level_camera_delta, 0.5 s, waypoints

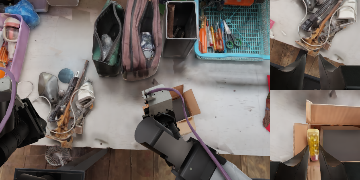R 53 581 31, -21 75 63, 95 -1 33, 18. L -273 502 8, -16 88 45, 94 0 33, 23. Camera 692, -2 98 19, 100 2 0

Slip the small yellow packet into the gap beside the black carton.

R502504500500500499488 L500500500500501499499
